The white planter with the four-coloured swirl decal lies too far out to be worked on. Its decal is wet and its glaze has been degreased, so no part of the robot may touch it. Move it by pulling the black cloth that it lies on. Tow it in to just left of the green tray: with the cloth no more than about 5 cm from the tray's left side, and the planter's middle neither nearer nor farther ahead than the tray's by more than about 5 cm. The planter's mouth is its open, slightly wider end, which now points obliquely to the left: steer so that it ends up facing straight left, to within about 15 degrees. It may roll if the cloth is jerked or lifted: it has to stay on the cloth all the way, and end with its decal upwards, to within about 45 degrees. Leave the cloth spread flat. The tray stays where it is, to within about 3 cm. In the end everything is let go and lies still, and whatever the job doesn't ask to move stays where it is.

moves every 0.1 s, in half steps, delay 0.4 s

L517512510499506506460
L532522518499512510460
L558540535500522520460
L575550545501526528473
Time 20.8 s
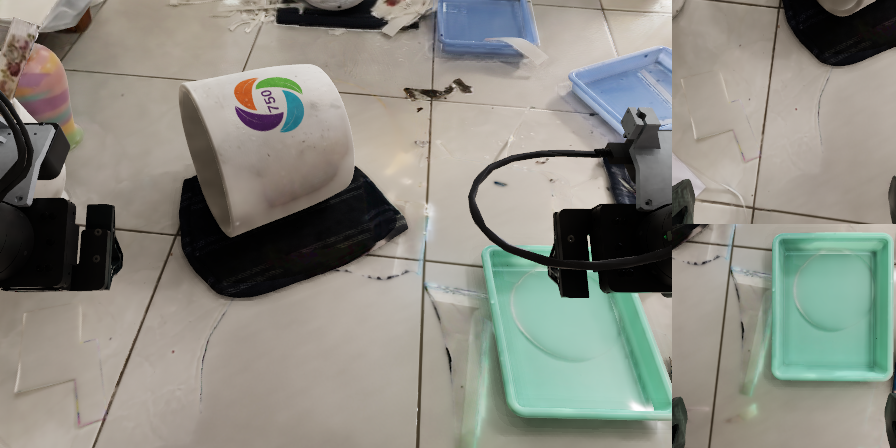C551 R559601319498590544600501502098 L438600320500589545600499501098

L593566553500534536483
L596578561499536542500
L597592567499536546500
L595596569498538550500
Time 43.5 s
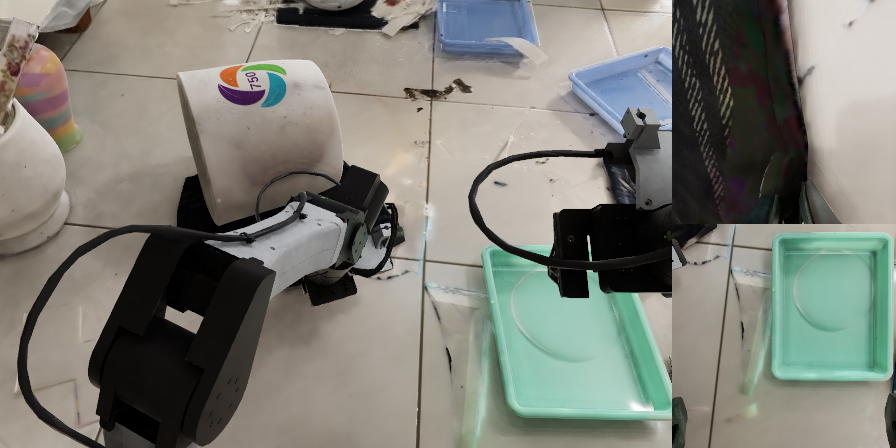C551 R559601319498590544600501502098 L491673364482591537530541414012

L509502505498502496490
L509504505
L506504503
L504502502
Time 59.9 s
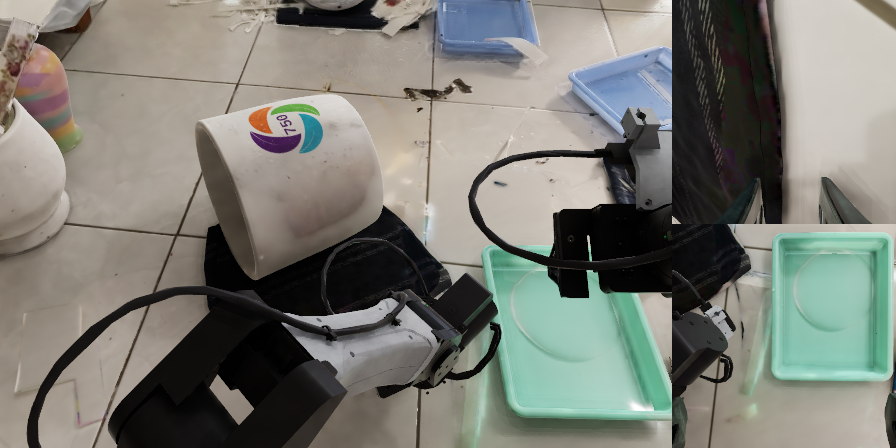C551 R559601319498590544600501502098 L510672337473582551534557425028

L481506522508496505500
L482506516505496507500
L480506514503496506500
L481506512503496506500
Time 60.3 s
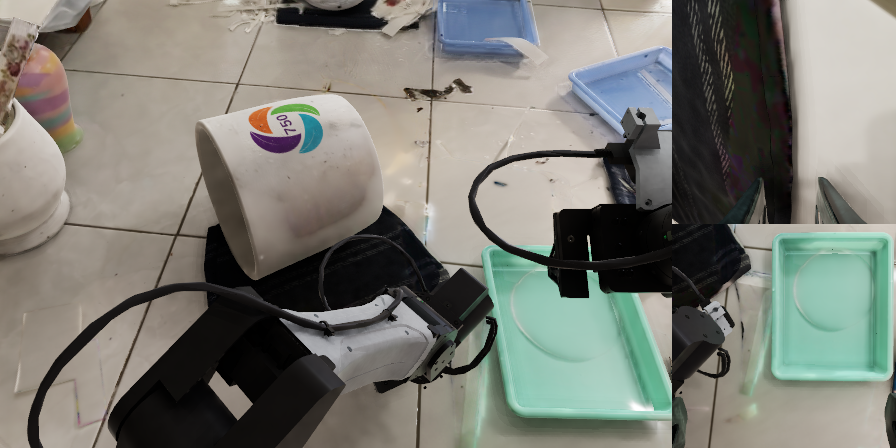C551 R559601319498590544600501502098 L509672339474582551534558426027

L481506512503496506500
L481506512503496506500
L481506512503496506500
L481506512503496506500
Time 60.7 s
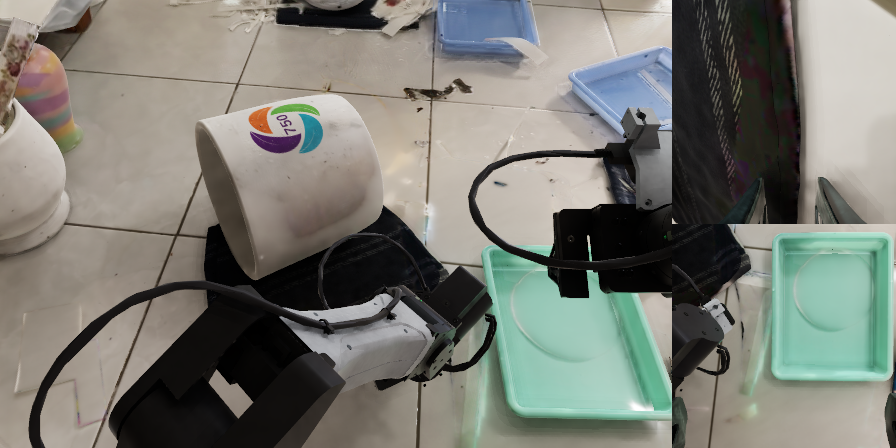C551 R559601319498590544600501502098 L510672340474581552534558426027

L481506512503496506500
L481506512503496506500
L480506514503496506500
L481506512503496506500
L481506512503496506500
L481506512503496506500
L480498514503496506500
L480492516503496506500
L478486518503496506500
L478482520503496506500
L480482520506496505500
L484482518508496505500
L486482517508496505500
L484482516508496505500
L486482517508496505500
L484482516508496505500
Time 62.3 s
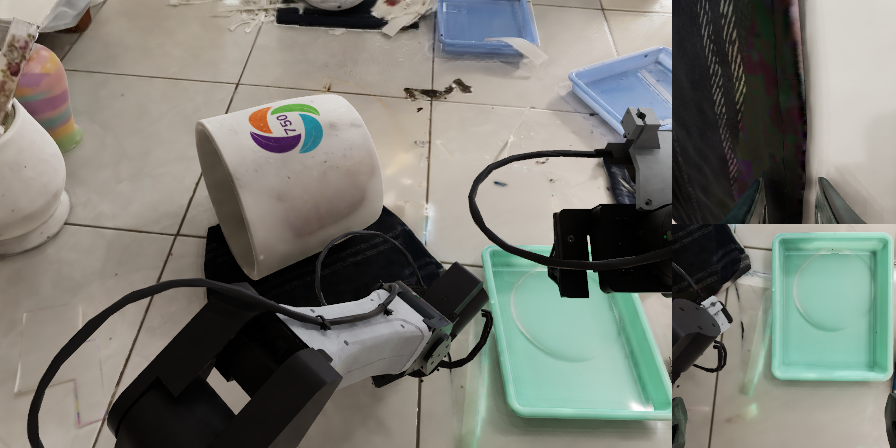C551 R559601319498590544600501502098 L509672340474582551534557426027

L488484515506498505500
L492484513506498505500
L499484510508500503500
L501484510508500501500
L501486510508500501500
L501486510508498501500
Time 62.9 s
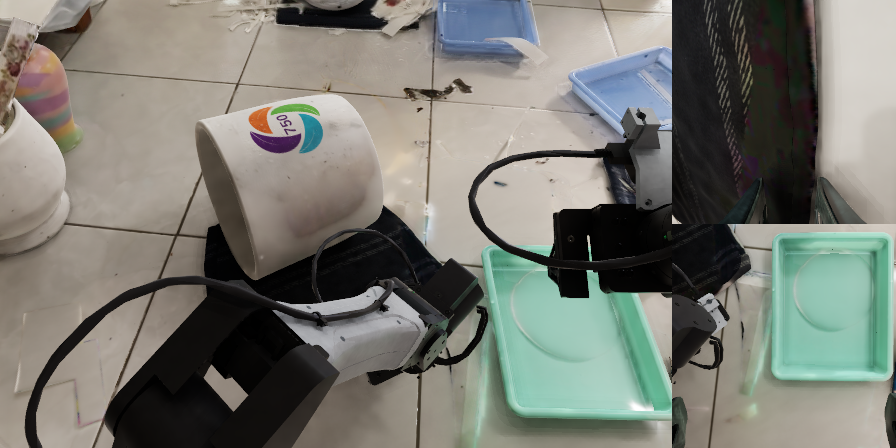C551 R559601319498590544600501502098 L507672341472582550534557426027

L501486508506498501500
L501486508506498501500
L501486508506498501500
L501488508506498501500
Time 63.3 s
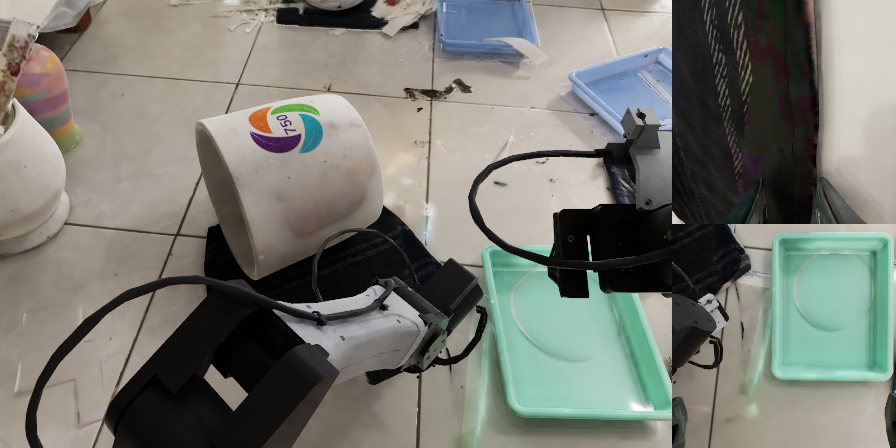C551 R559601319498590544600501502098 L507672341472582550533557425027

L501488508
L501488508
L501490508
L499492508
L499492508
L499492506
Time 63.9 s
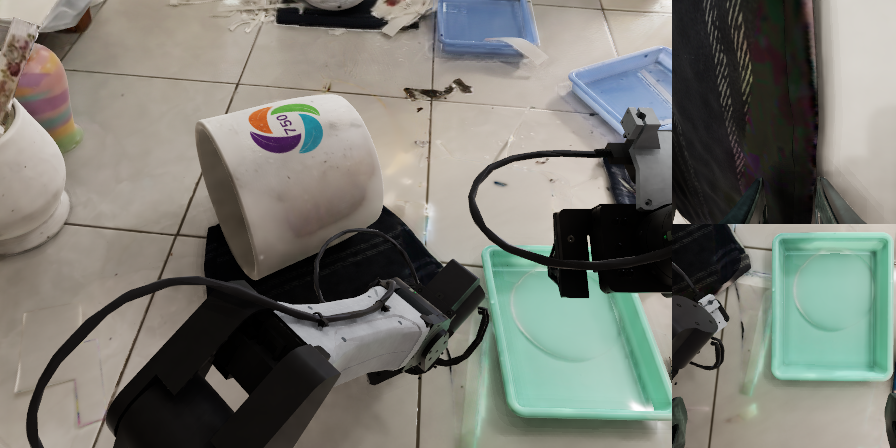C551 R559601319498590544600501502098 L507671341471581551533558426027

L499494506
L499494506
L499494506
L499494506
L499494506
L499494506
L499494506
L499494506
L501500506
L504506504506498499500
L504510504
L502516504
L500522502
L498528498
L497530494500498500490
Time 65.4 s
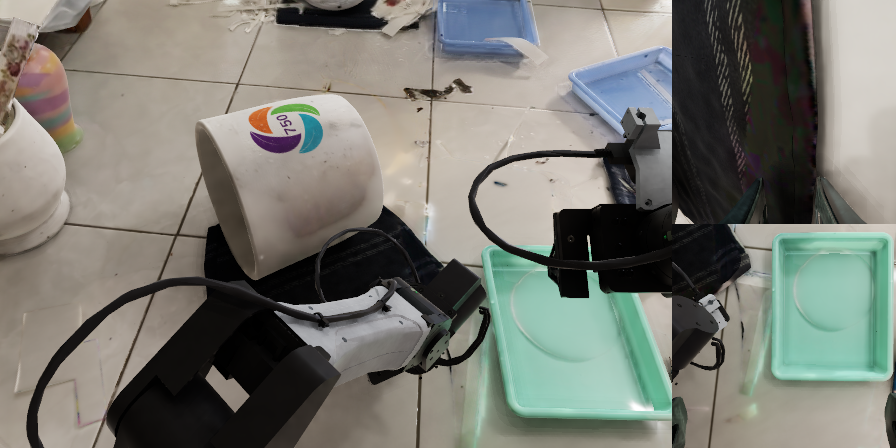C551 R559601319498590544600501502098 L507671341471580552532559426027

L495532491500498500490
L493530489498496500486
L489528489498496502491
L491536473488500501487
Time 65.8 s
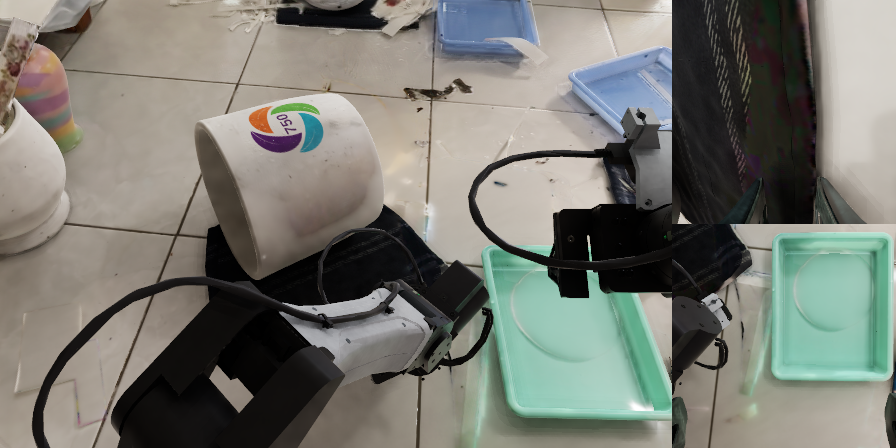C551 R559601319498590544600501502098 L508671342472580553533560427025

L498538464486502500487
L498540464484502500488
L498540464484502500490
L498540464484502500490
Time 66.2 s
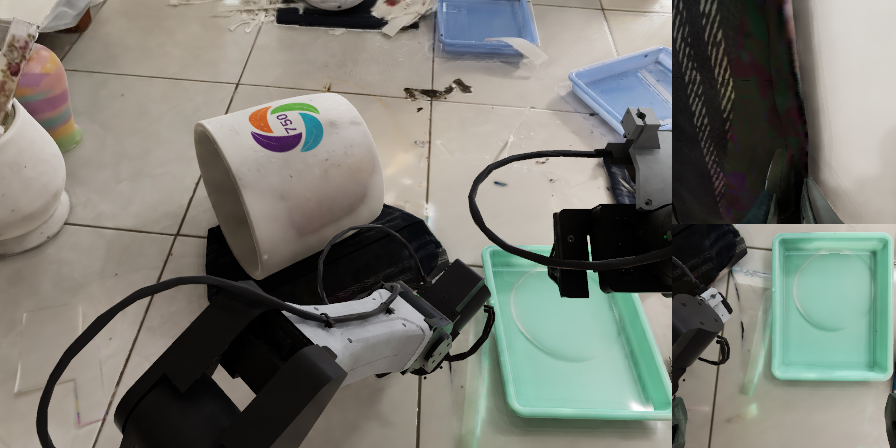C551 R559601319498590544600501502098 L508670345471576558535565432013

L498540464484502500490
L498540464484502500490
L498540464484502500490
L496538465484502500490
L493534469486502500490
L495528473488502501490
L494520479492500501490
L494520479492500503490
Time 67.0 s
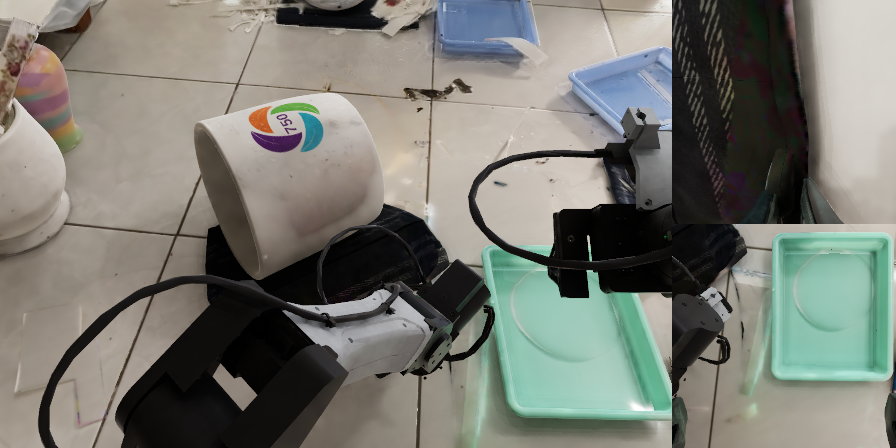C551 R559601319498590544600501502098 L508671344471577557535564432013

L494520479492500503490
L494518479492500501490
L494518479492500501490
L494518479492500501490
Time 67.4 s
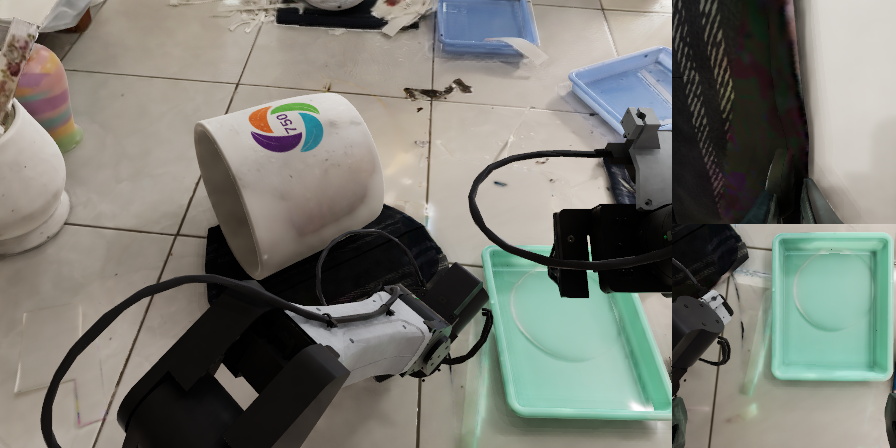C551 R559601319498590544600501502098 L508672343472578556536563431013

L494518479492500501490
L494518479492500501490
L494518479492500501490
L494518479492500501490
L494518479492500503490
L498502480503502508490
L502484478515502512490
L502474478524496519490
L506466479532490522490
L510458483538484522490
L513456489542480521490
L516452498544486519490
L513448513549492516493
L512452521537510508493
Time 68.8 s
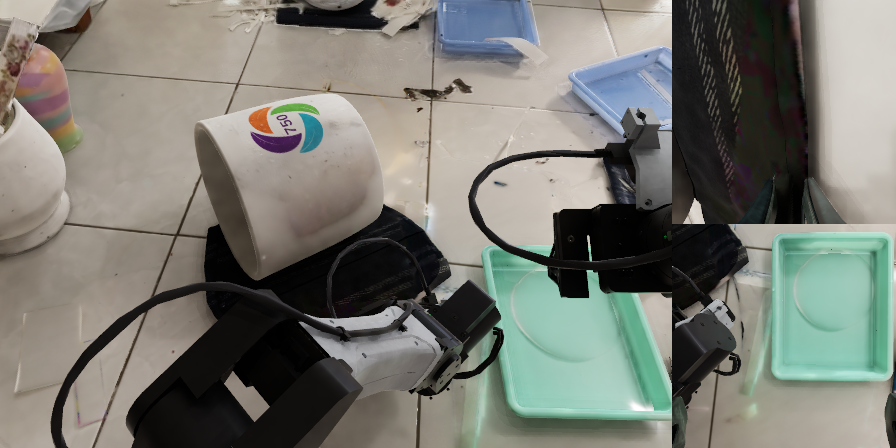C551 R559601319498590544600501502098 L508670341464570562531572437015

L510460521526524503493
L513466513512542503493
L517452512503552506493
L519450510499554512492
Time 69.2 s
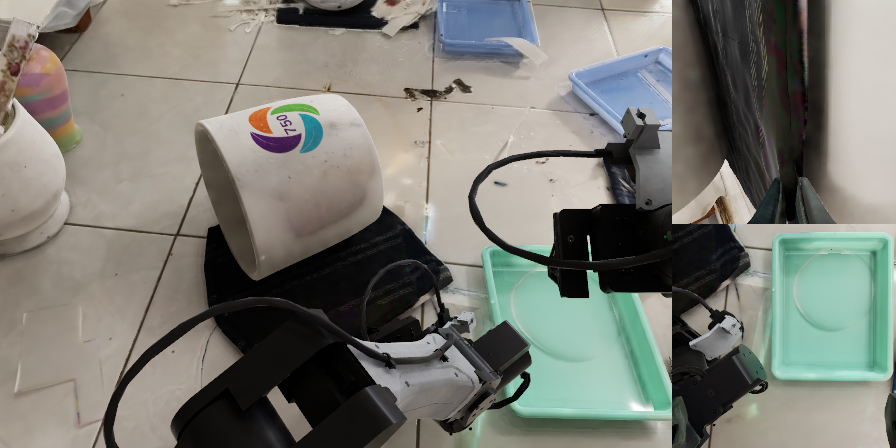C551 R559601319498590544600501502098 L509667338454553571524585453009

L523464509492556513493
L524478505490544513493
L526482503491532511493
L524482505493508507493
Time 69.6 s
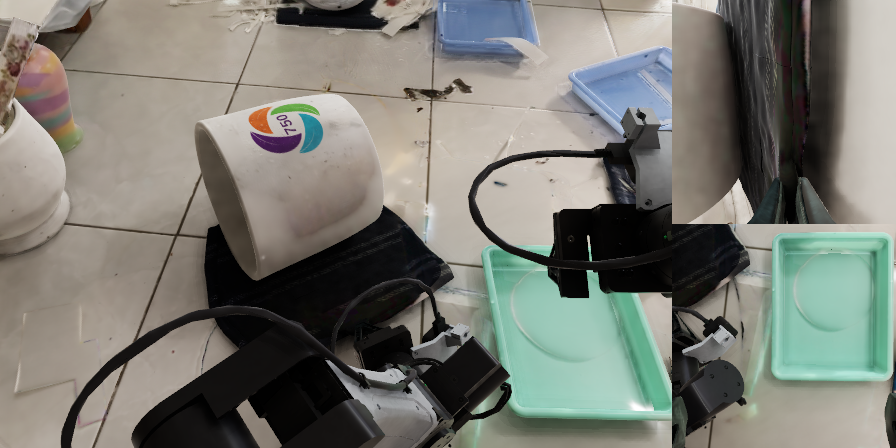C551 R559601319498590544600501502098 L509666339467544583521590461009

L519478506494490503493
L519472512500480500493
L514474516507474495493
L512480515511482495493
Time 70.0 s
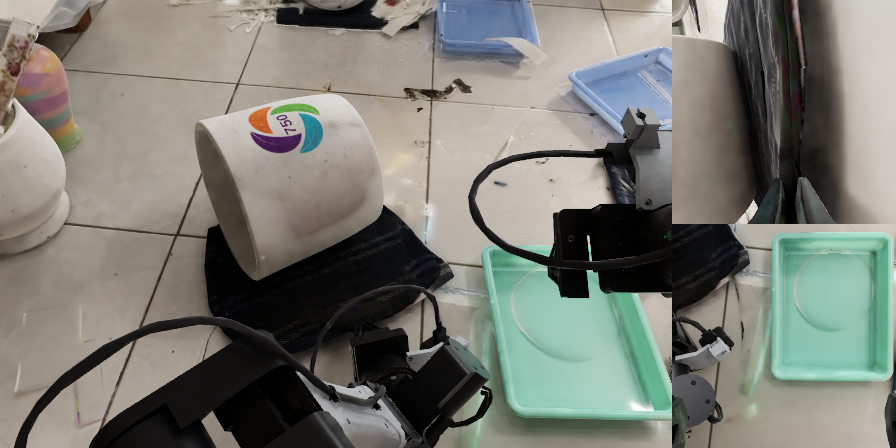C551 R559601319498590544600501502098 L509665339477545586511589456008

L512476515513488493493
L512474515513494495493
L513476513510498497493
L515478514508500499493
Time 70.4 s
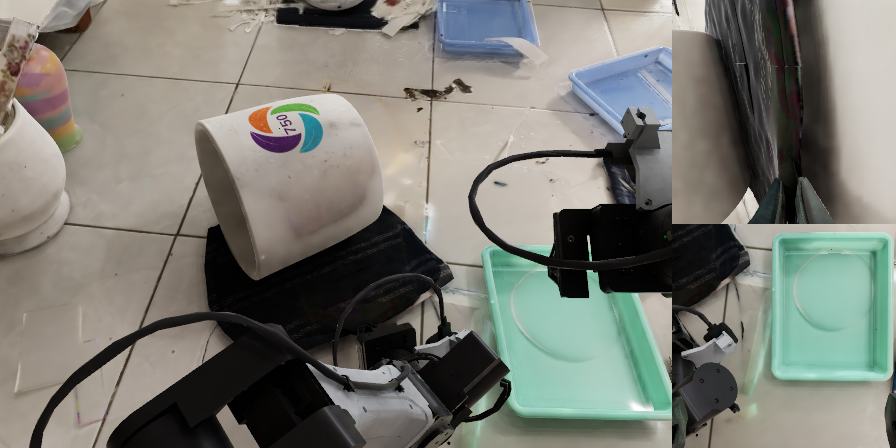C551 R559601319498590544600501502098 L510666338468550581512586451008

L513480513506500501493
L515482512
L515486510
L515490508
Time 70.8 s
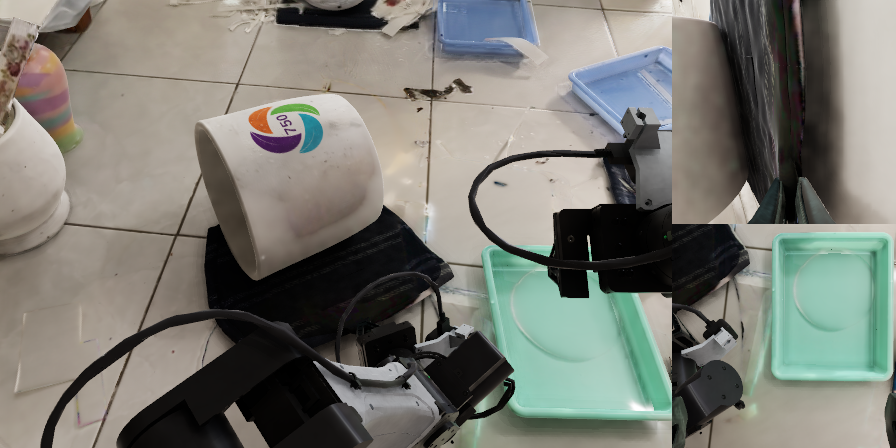C551 R559601319498590544600501502098 L509665339466548581515588454008

L513494506
L514498504498504496493
L512500501496504496493
L512500501496504496493
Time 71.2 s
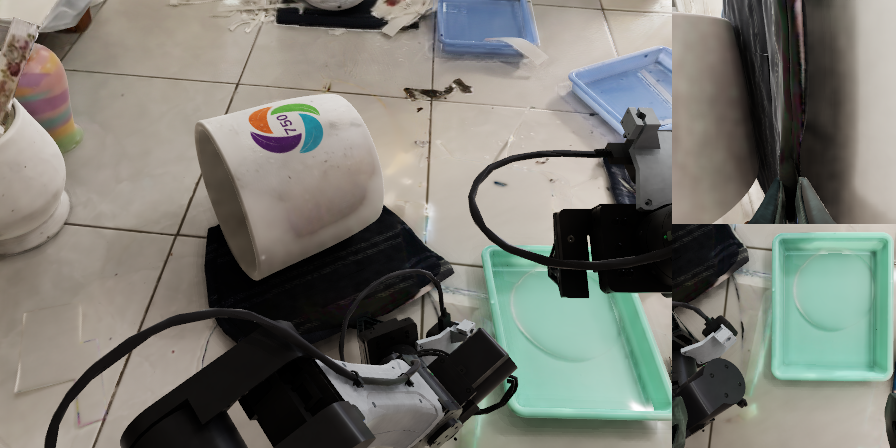C551 R559601319498590544600501502098 L509663340463545582514589458008

L512500501496504496493
L510502501
L508502499
L506502499
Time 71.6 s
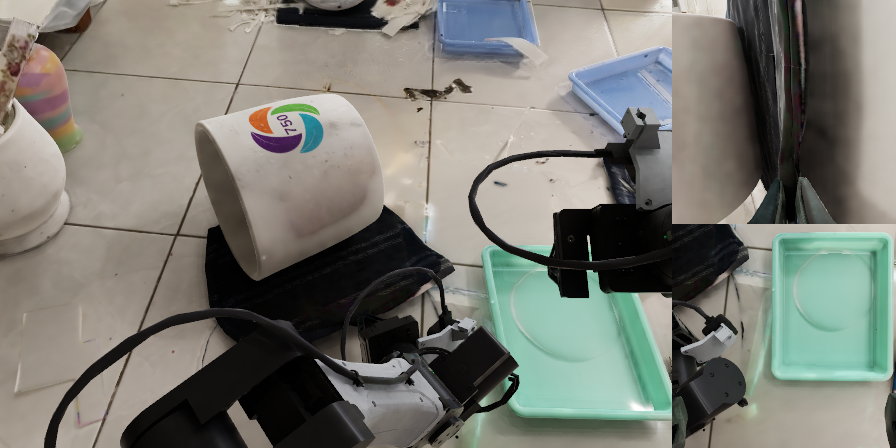C551 R559601319498590544600501502098 L510662340463544582514590458008

L506502499
L504500498
hold
hold
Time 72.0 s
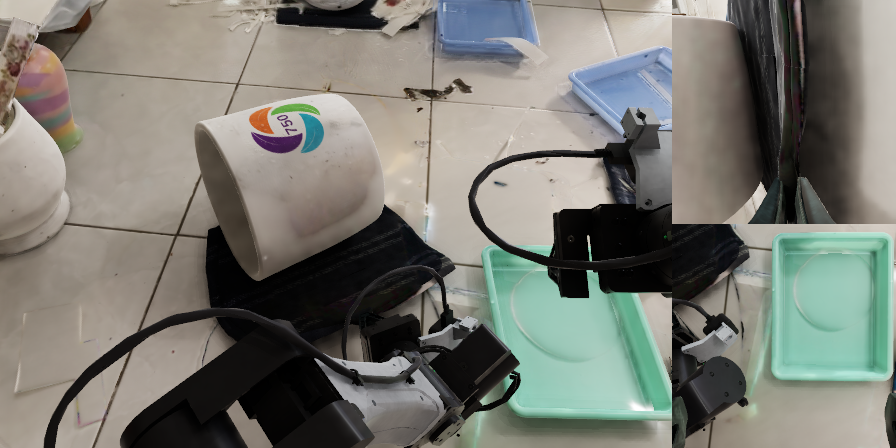C551 R559601319498590544600501502098 L510662340464545582514589457008

hold
hold
hold
hold
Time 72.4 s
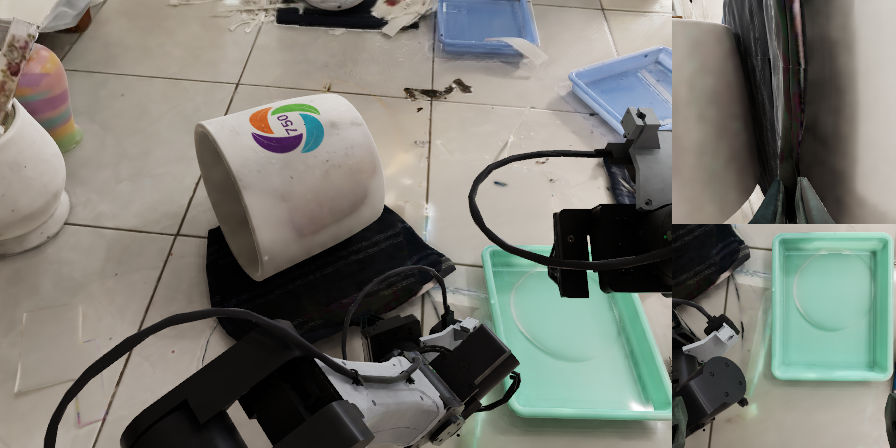C551 R559601319498590544600501502098 L510663340465546581514589456008

L500496500
L500496500
L524502483496508496493
L548508465491514493493
L548508465491514493493
L549512457487516488493
L555522438483524488493
L552528427479526490493
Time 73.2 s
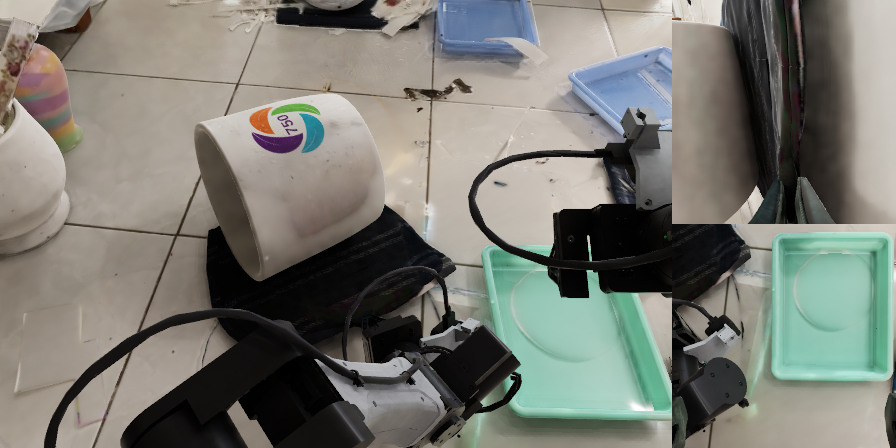C551 R559601319498590544600501502098 L512663339466547582514588455008

L550532415475528489493
L543530408475530491493
L535532403477530493494
L529532403478530496494
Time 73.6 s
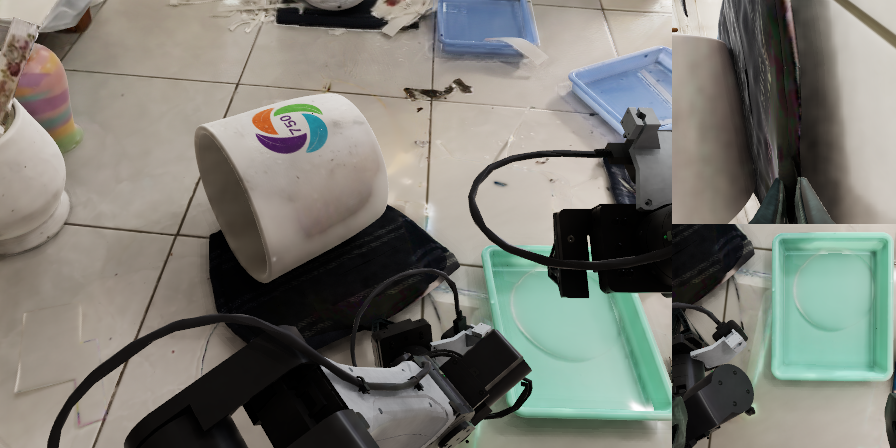C551 R559601319498590544600501502098 L515663338470549582515587453008

L494530427484518502500
L450528458491504509500
L444526463495502511500
L500500500500500500500
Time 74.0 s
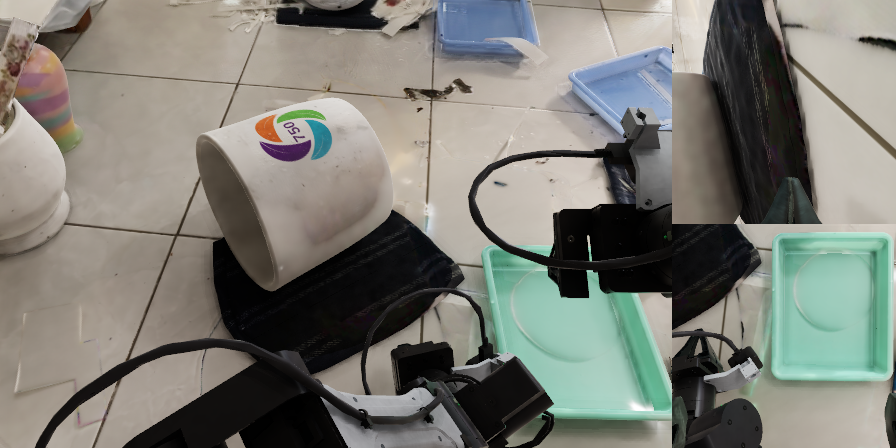C551 R559601319498590544600501502098 L529664325491558581512581443000

L500500500500500500500
L491502505
L468520498499496510500
L462520498499494512500
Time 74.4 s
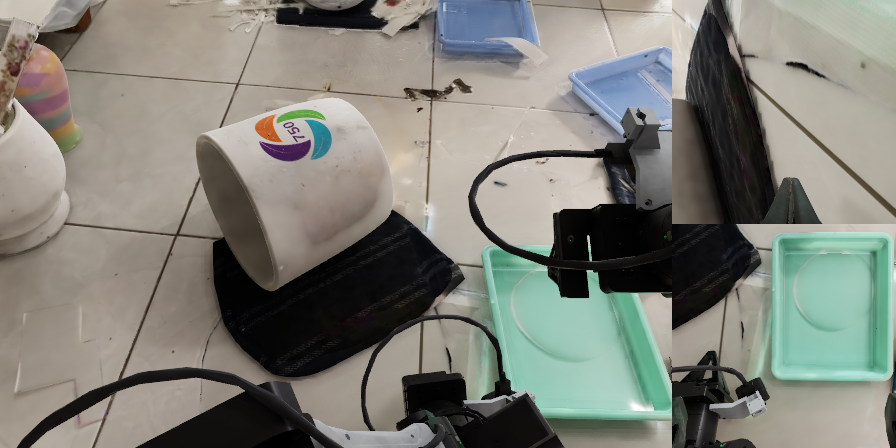C551 R559601319498590544600501502098 L528665321496561579511579439000

L460520499501494512500
L460520499500492514500
L458520499500492514500
L460520499500492514500
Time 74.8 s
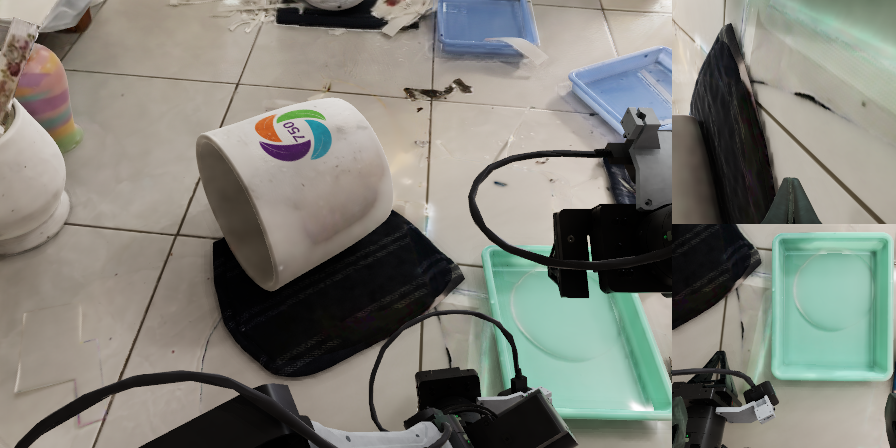C551 R559601319498590544600501502098 L533663321501561579514578439000

L466516500501494510500
L474512501501494508500
L484506502502496504500
L492502503
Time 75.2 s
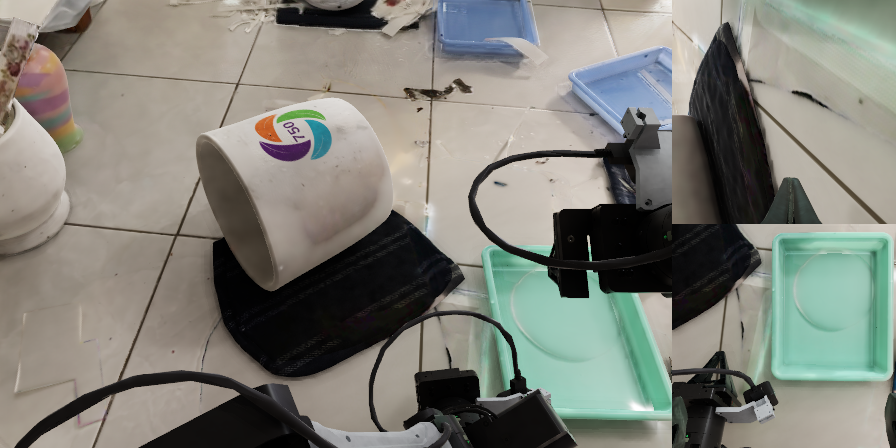C551 R559601319498590544600501502098 L532663321500562579513578439000

L496504502
hold
hold
hold
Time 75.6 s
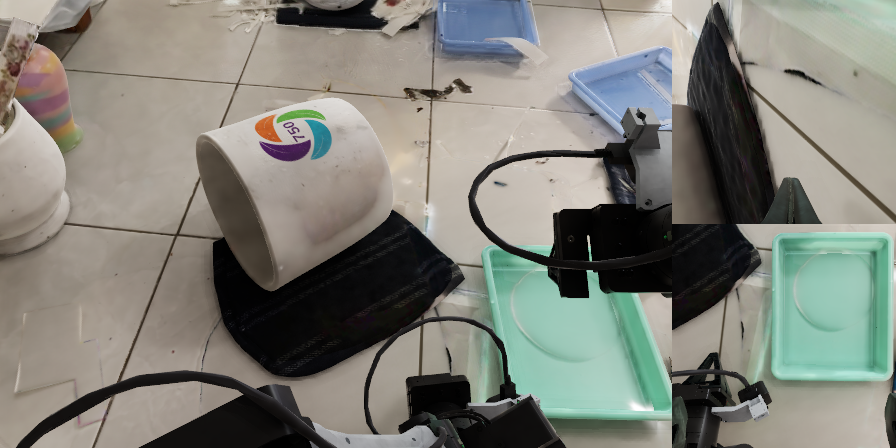C551 R559601319498590544600501502098 L529665320497561579510579439000

L488504513492490499530
L477504524484480500530
L473502541478470498519
L486498555477466487500
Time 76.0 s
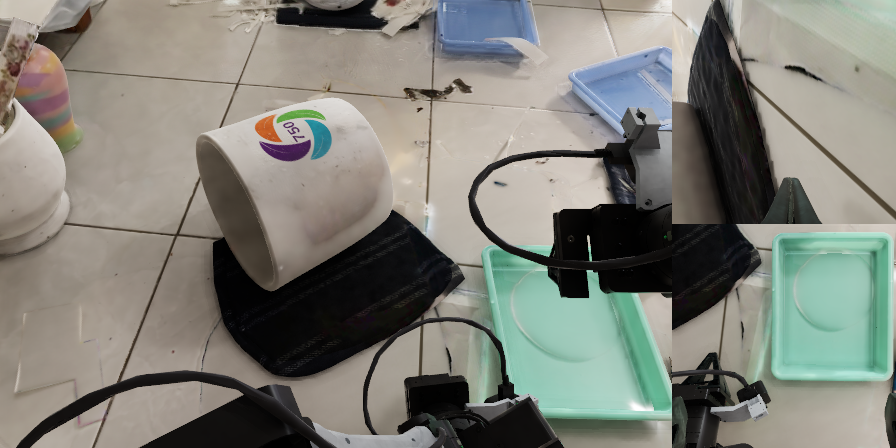C551 R559601319498590544600501502098 L528665320496561579510579440000

L502500538486476484500
L504508533484478484500
L501514528481480490500
L503514530481480488500
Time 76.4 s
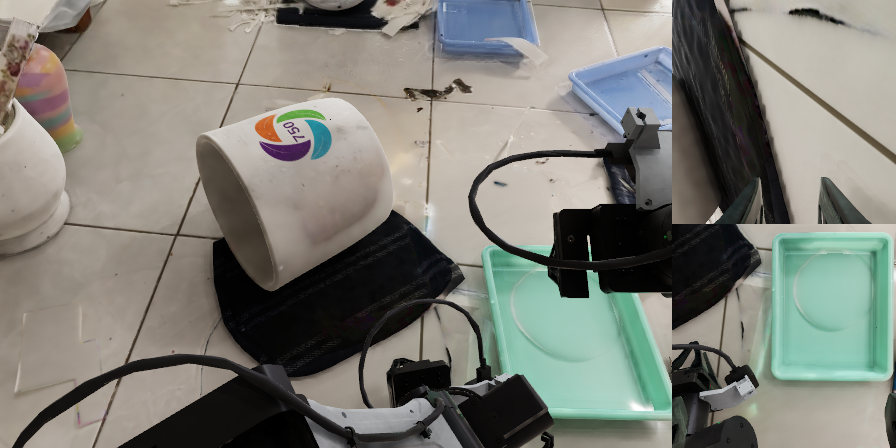C551 R559601319498590544600501502098 L521666324482566573513575435030

L503514528483480488500
L510514521485482488500
L514514518485484490500
L514514516487486490500
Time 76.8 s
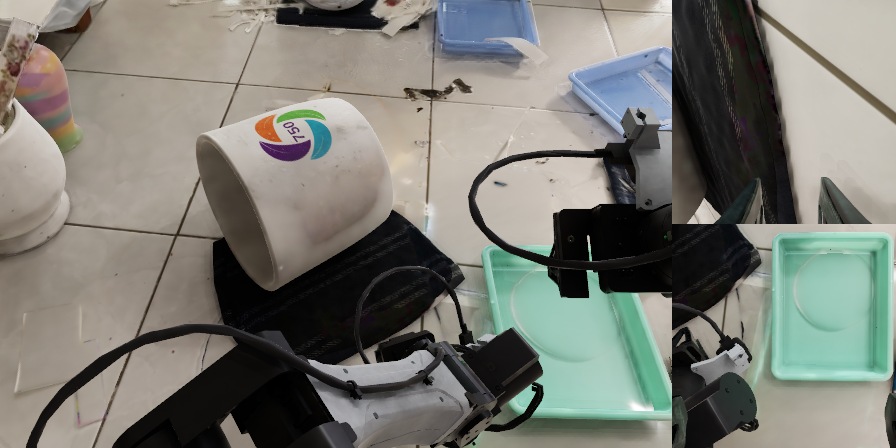C551 R559601319498590544600501502098 L516667330473572564524569432030

L515510514489488489500
L515510514493492489500
L513510513495496491500
L513512512495500493500
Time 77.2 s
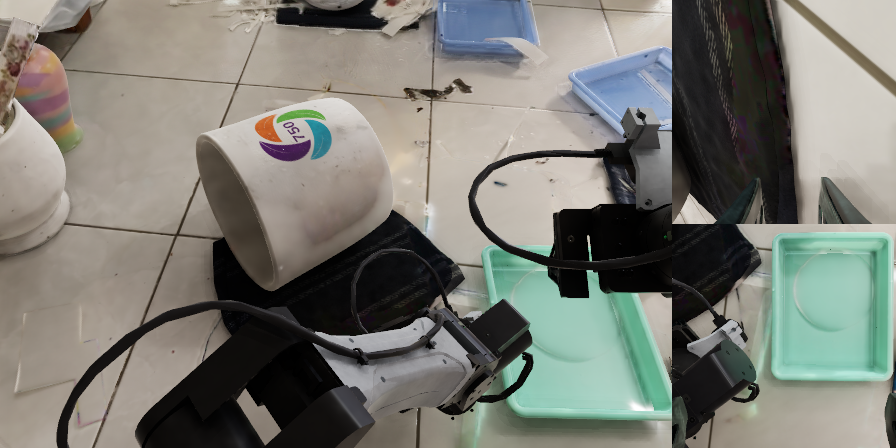C551 R559601319498590544600501502098 L514669333467576555531564430030

L515508510497502494500
L519506508497502494500
L517504506496502496500
L517504506496502496500
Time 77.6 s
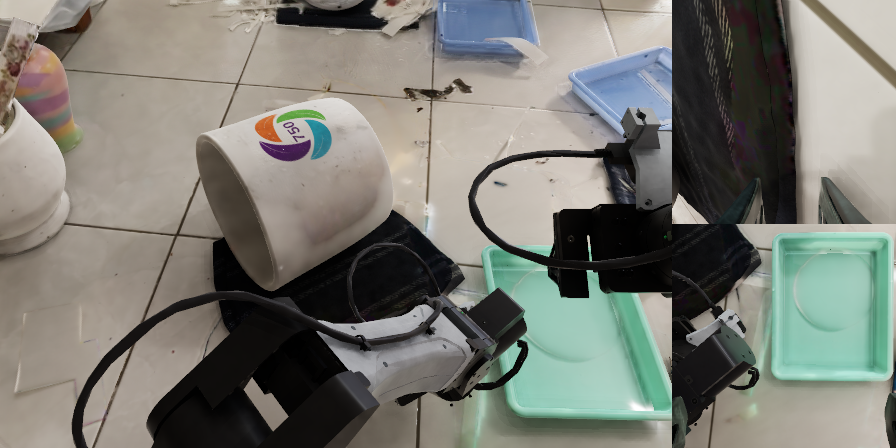C551 R559601319498590544600501502098 L513671335466578552536562430030

L517502506497502494500
L517500506497502494500
L514500504
L510502503
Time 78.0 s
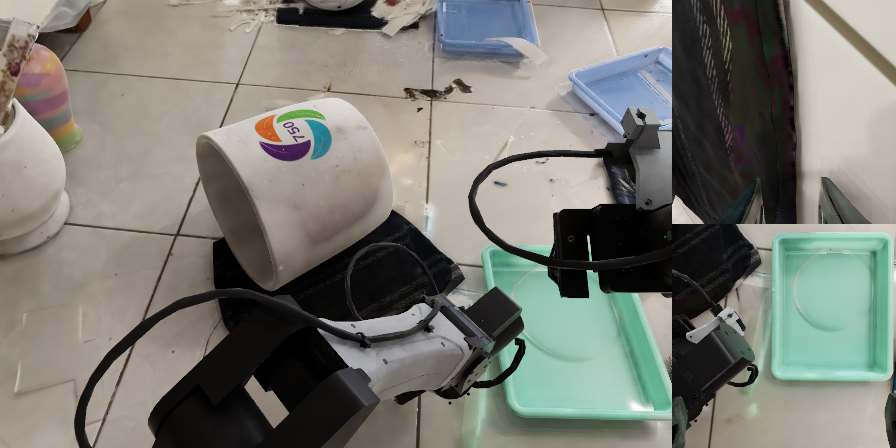C551 R559601319498590544600501502098 L513671335466578552536562430030

L506502501
hold
hold
hold
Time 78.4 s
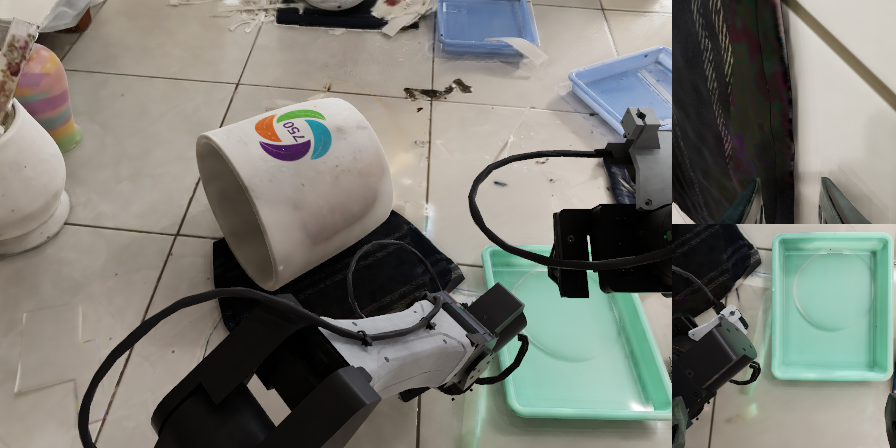C551 R559601319498590544600501502098 L515671336468580551538560430030

hold
L495500506500502502500
L491500511
L490500515502504502500
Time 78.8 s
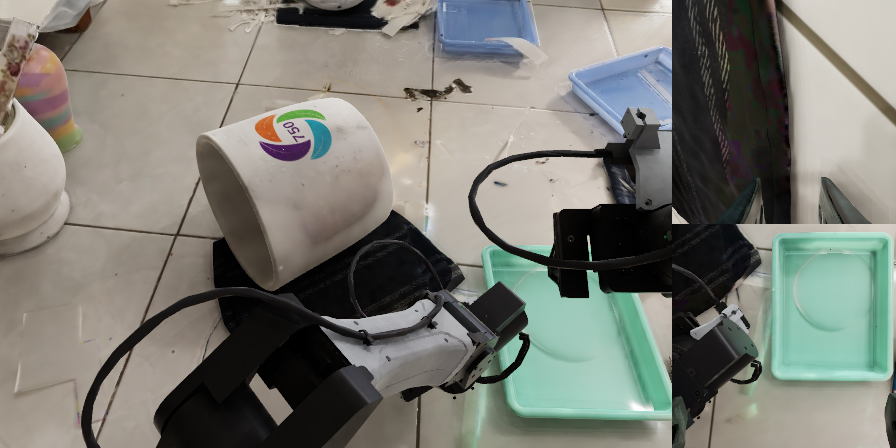C551 R559601319498590544600501502098 L515672336469580551538560429030

L492500513
L493502509
L489504509
L489504507
L489504505
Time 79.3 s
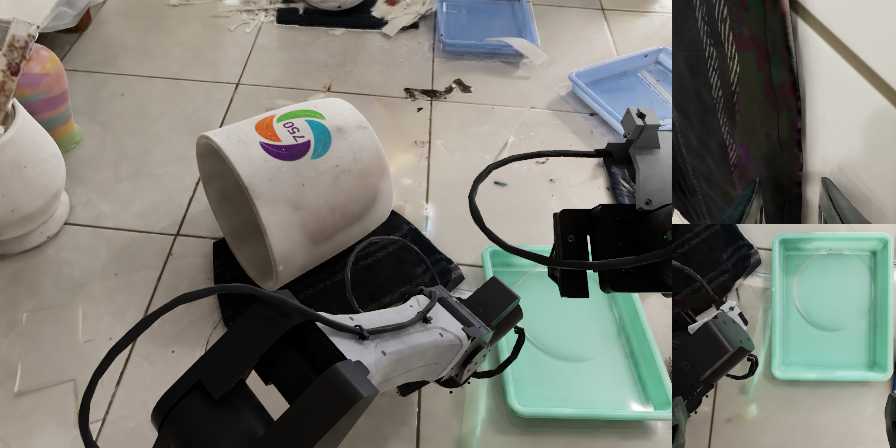C551 R559601319498590544600501502098 L514671338469580551537560429030

L492504503
L492504501
L492504501
L492504501
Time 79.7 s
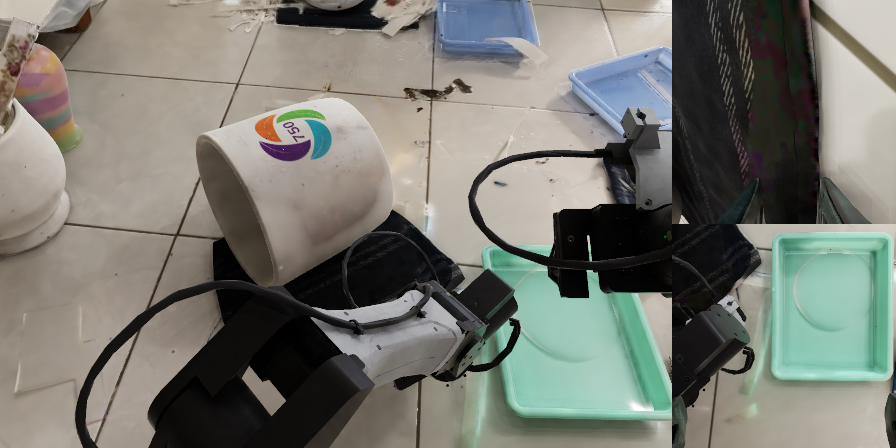C551 R559601319498590544600501502098 L514671340469580552536560429030

L492504501
L492504501
L492504501
L492504501
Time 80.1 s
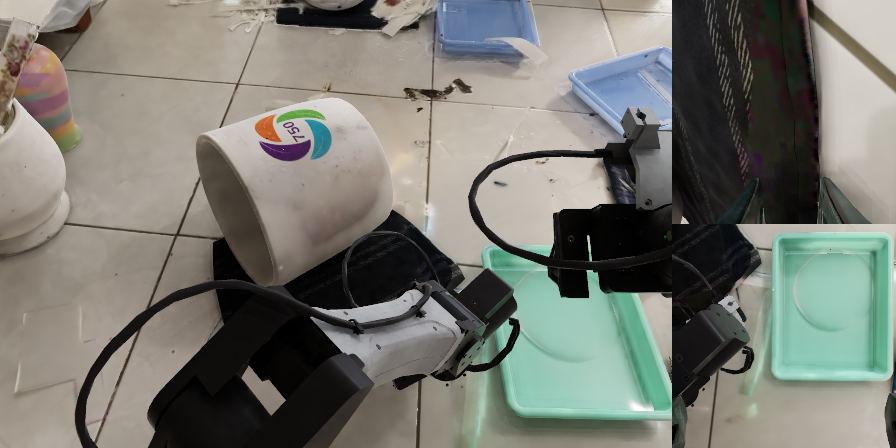C551 R559601319498590544600501502098 L514671340469580552536560428030

L492504499
L492504499
L492502499
L492502499
L492502499
L492502499
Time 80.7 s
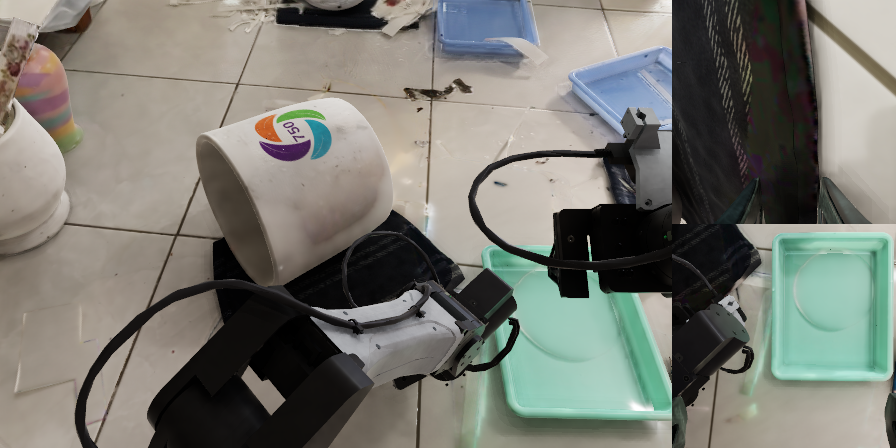C551 R559601319498590544600501502098 L514672340470580552536560428030

L492508499
L492512499
L492518497500498504492
L492522497500498504492
L494524495500498504489
L492526497502498504493
L492524497502496504489
L490522499502496504492
L492520495500496504486
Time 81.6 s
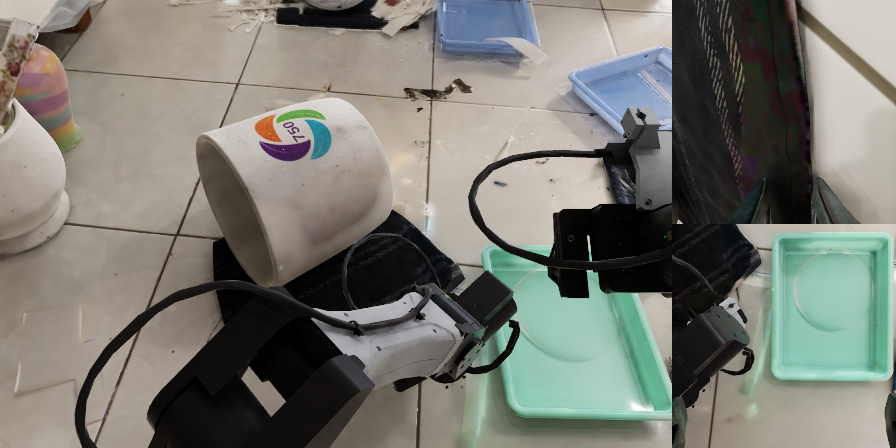C551 R559601319498590544600501502098 L514672339470580552536559428022

L500518486496498504488
L500518486496500504489
L500518486496500504489
L500518486496500504490
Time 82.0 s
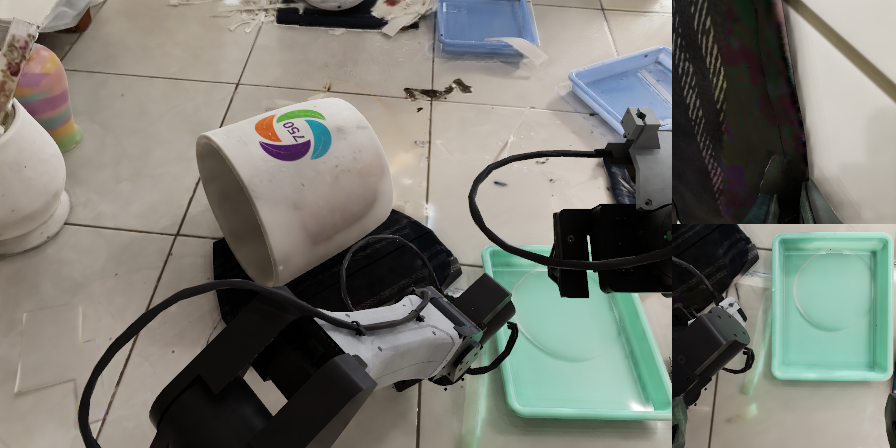C551 R559601319498590544600501502098 L514673340470579553536561430013

L500518486496500504490
L500518486496500504490
L500518486496500504490
L499518488496500504490
L497516488494500503490
L497516488494500503490
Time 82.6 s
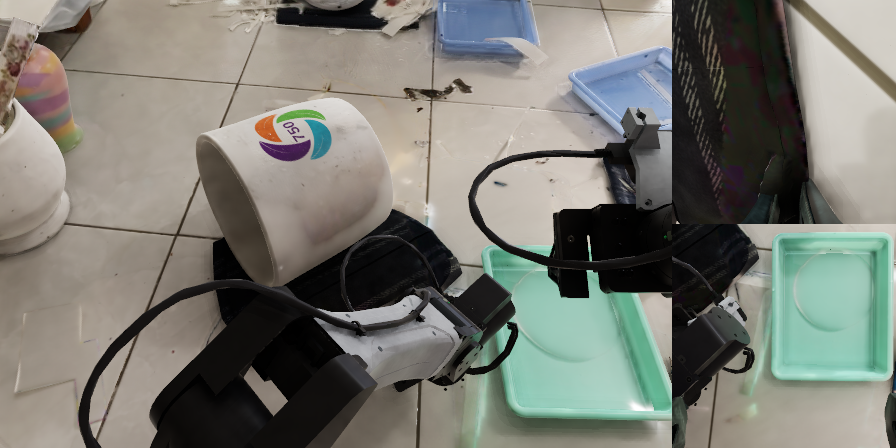C551 R559601319498590544600501502098 L514673340470579553537561430012

L499516490494500501490
L499516490494500501490
L499516490494500501490
L499516490494500501490
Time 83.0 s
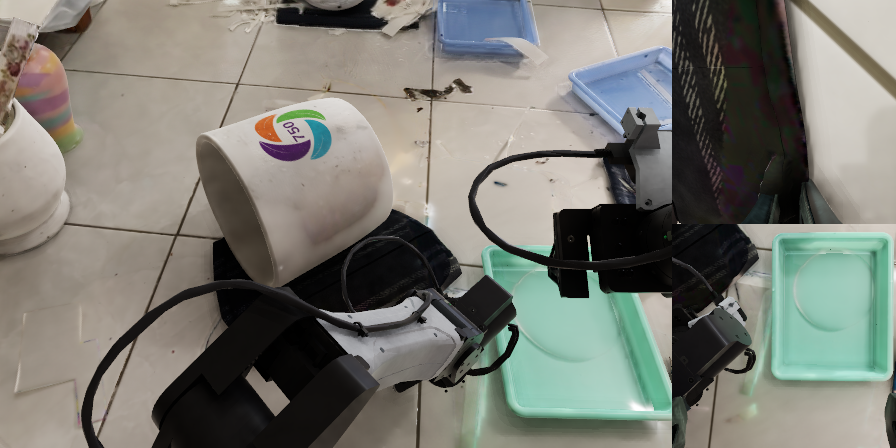C551 R559601319498590544600501502098 L514673340469578554537563431012

L499516490494500501490
L499516490494500499490
L499516490494500499490
L499516488492500501490
L501504488503502506490
L505492492517502512490
L505482492526496519490
L507470491532492522490
L515458492536488520490
L521448490540488519490
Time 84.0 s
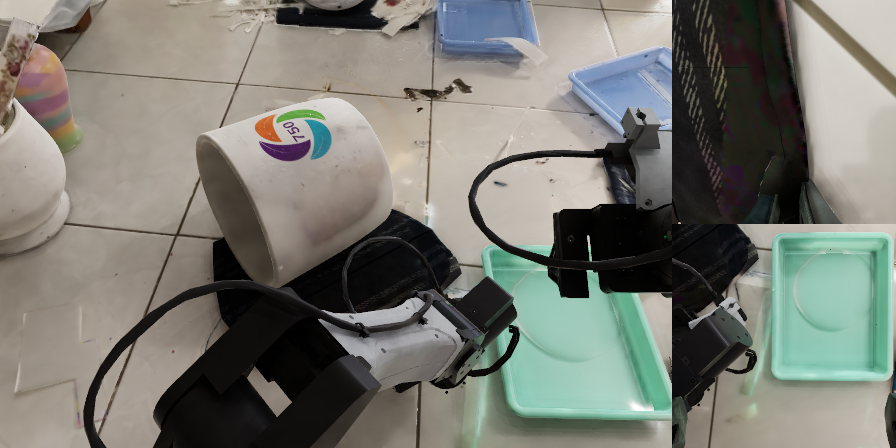C551 R559601319498590544600501502098 L513673340467576555536564432012

L529436491546492517490
L535426494551496516490
L535428496543514509490
L538430500536530498490
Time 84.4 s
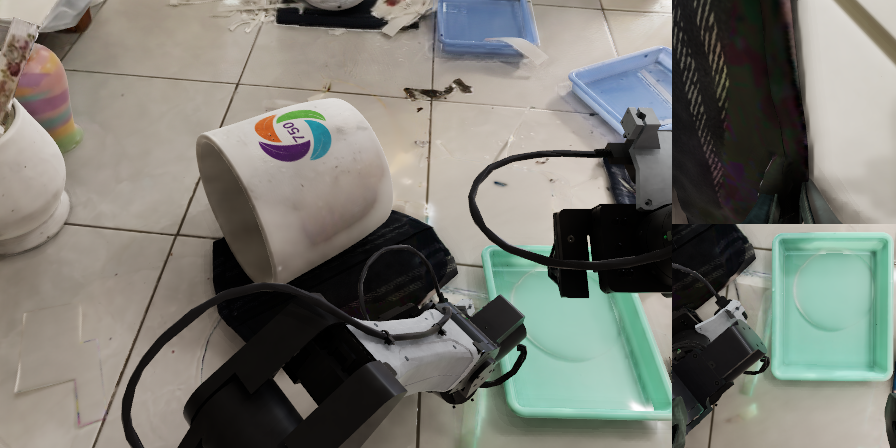C551 R559601319498590544600501502098 L511672341455565561529576442012

L535430496524544499490
L537430492509554505490
L537430490505556511490
L539432490501554512490
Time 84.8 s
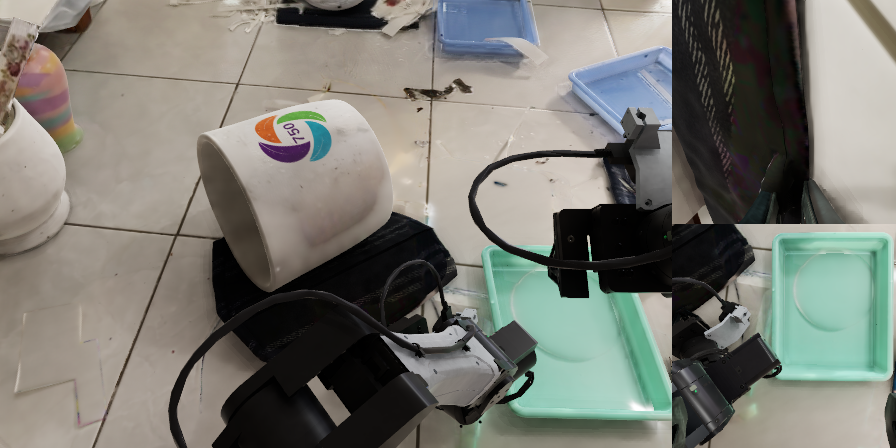C551 R559601319498590544600501502098 L511672340448551569524586454014

L541432493501542512490
L545432495501532510490
L545434497501512506490
L545434497504498504490
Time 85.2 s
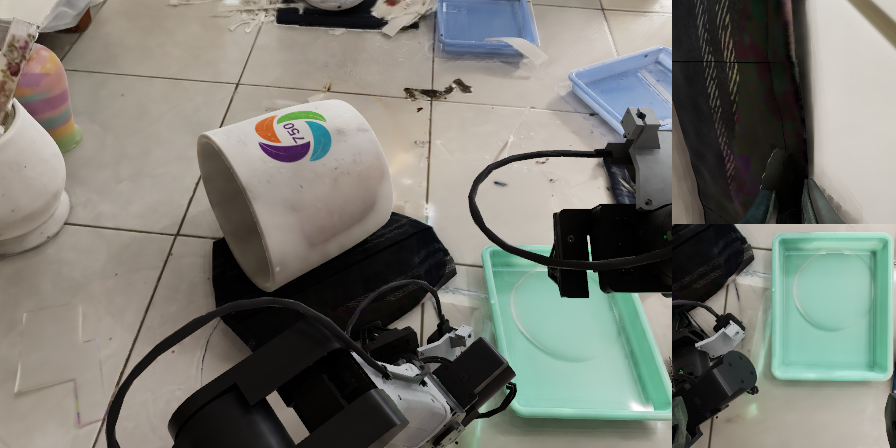C551 R559601319498590544600501502098 L510672340466546582518589457014

L549434497506490499490
L548438499515486494490
L546442501519492490490
L544442505521498490490
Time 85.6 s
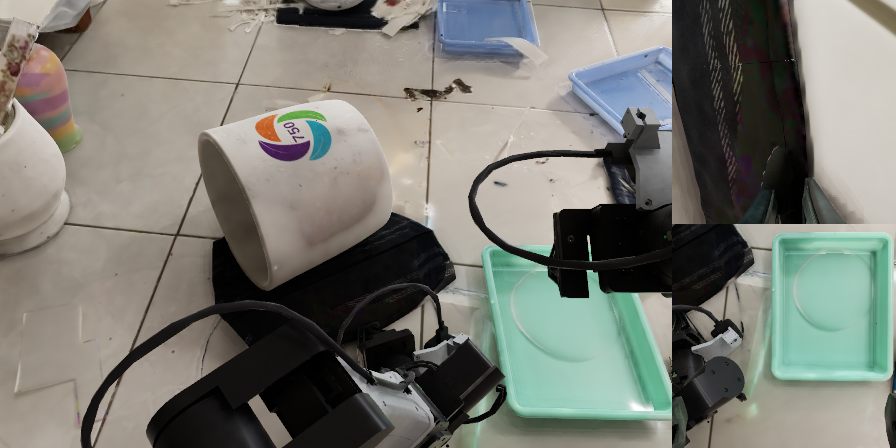C551 R559601319498590544600501502098 L510671340467548581512587453015

L540440504519502492490
L540438504519504494490
L540438506519504496490
L540438506519506496490
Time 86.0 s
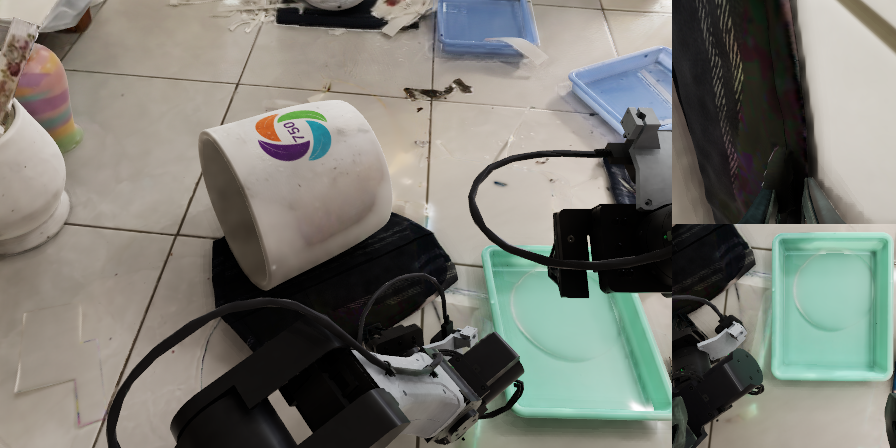C551 R559601319498590544600501502098 L511671339459550576515586451015

L536442504517506496490
L536448502515506496490
L536450502515506496490
L536450504513506495490
